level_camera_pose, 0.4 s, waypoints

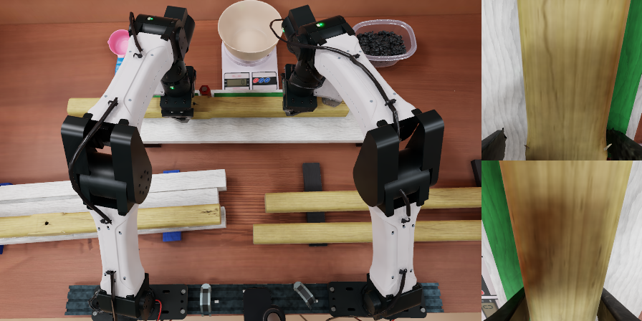R 105 693 373, -14 99 1, 0 1 -100, 43. L -147 692 369, -1 100 -2, 1 2 100, 68. Camera 783, -2 95 32, 100 2 0
R526673343486599501500501400043 L463673342499600498501502600068

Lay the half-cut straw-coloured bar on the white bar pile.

R526674344486599502500502400068 L463673343499600499501501600025
